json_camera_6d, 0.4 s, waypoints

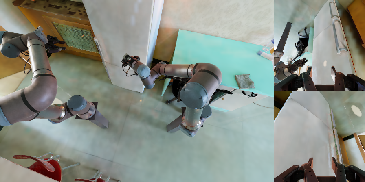R -75 -263 1083, -41 -46 79, -88 43 -20, 50. L -515 -320 933, 81 -6 58, -33 -87 38, 51. Camera 1130, 1 -40 -92
{"right": {"position": [-0.075, -0.263, 1.083], "rotation": [0.248, 0.773, 0.584, -0.879, 0.433, -0.200], "gripper": 0.050}, "left": {"position": [-0.515, -0.320, 0.933], "rotation": [-0.478, 0.498, 0.723, -0.332, -0.865, 0.376], "gripper": 0.051}}

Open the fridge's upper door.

{"right": {"position": [-0.237, -0.308, 1.158], "rotation": [0.254, 0.744, 0.618, -0.854, 0.473, -0.218], "gripper": 0.050}, "left": {"position": [-0.515, -0.320, 0.933], "rotation": [-0.479, 0.500, 0.722, -0.334, -0.864, 0.376], "gripper": 0.052}}
